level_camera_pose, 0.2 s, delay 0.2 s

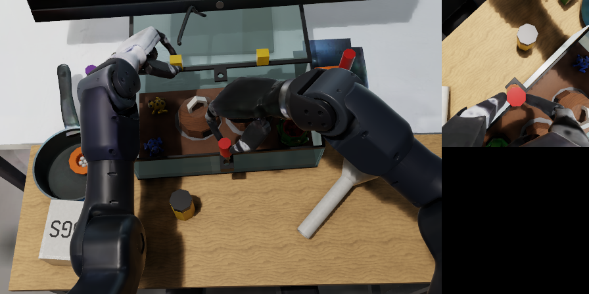R -16 707 316, -22 94 -26, -75 1 66, 19, tips 15 96 170, 16 134 185, 0 93 117, -19 97 120, -36 103 117. L -109 750 506, 62 77 16, -26 1 97, 22, tips -3 96 163, -2 139 174, 10 97 112, 24 100 112, 41 104 109. Camera 874, -3 91 40, 100 4 0
R496677329478594474425501566019t500500500i500500500m500500500r500500500l500500500 L473687377562577516474501597022t500500500i500500500m500500500r500500500l500500500

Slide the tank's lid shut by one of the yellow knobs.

R496677329478594474425501566000 L473688361563578505492500600020
